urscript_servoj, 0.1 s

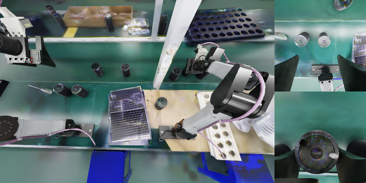R joints -23 108 67 -10 -17 -18, 433 -449 42, 67 4 -74, 3 -100 -2, 65. L joints 11 87 111 -88 5 10, 277 353 297, 45 0 -89, -1 -100 0, 86. Camera 20 -79 618, 37 2 -93, 2 -100 -2
servoj([-0.3976, 1.8936, 1.1776, -0.1709, -0.3001, -0.3147]) # right
rq_move(65) # right
servoj([0.1860, 1.5121, 1.9333, -1.5287, 0.0842, 0.1715]) # left
rq_move(2) # left

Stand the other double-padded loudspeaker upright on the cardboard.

servoj([-0.3975, 1.7958, 1.1788, -0.2362, -0.3053, -0.3133]) # right
rq_move(116) # right
rq_move(1) # left
